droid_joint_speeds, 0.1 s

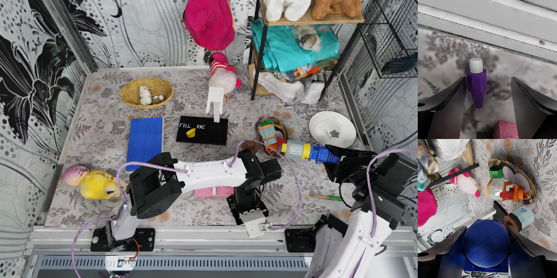R joints -39 31 35 -45 -32 70, 212 -323 188, 84 2 -55, -55 7 -83, 42. L joints -71 121 92 -63 31 95, 79 -82 29, -48 -13 -87, -27 96 1, 48. Camera -117 6 852, 50 3 -86, 1 -100 -3

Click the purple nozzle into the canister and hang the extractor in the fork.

[0.00, 0.00, 0.00, 0.00, 0.00, 0.00, 1.00, 0.00, 0.00, -0.02, 0.03, 0.00, -0.01, 0.48]
